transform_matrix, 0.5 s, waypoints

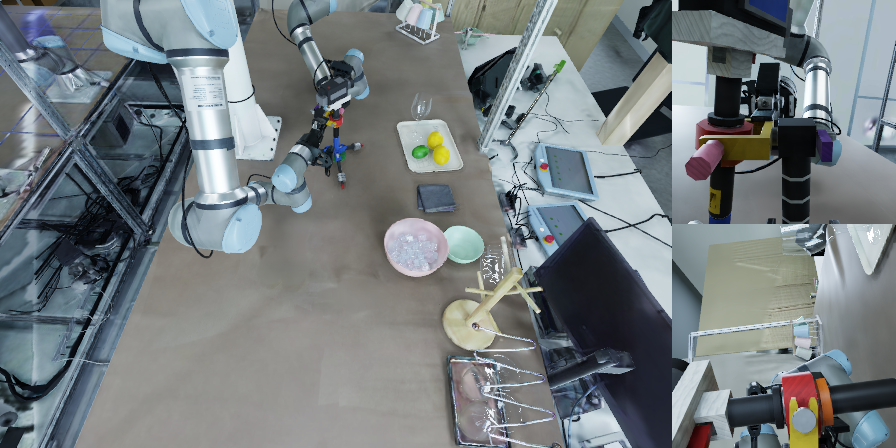R 343 -148 214, 35 94 -1, -12 3 -99, 18. L 337 -37 174, -33 -93 -19, -94 31 12, 38. Camera 439 -1150 1009, -3 58 -82, 100 6 0
right matrix: 0.931 -0.120 0.346 0.343 -0.344 0.033 0.938 -0.148 -0.124 -0.992 -0.011 0.214; gripper: 0.018
left matrix: 0.050 -0.944 -0.327 0.337 -0.219 0.309 -0.925 -0.037 0.974 0.118 -0.191 0.174; gripper: 0.038

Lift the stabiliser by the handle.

right matrix: 0.931 -0.121 0.344 0.342 -0.342 0.033 0.939 -0.148 -0.125 -0.992 -0.010 0.214; gripper: 0.000
left matrix: 0.052 -0.944 -0.324 0.315 -0.214 0.307 -0.927 -0.104 0.976 0.117 -0.186 0.169
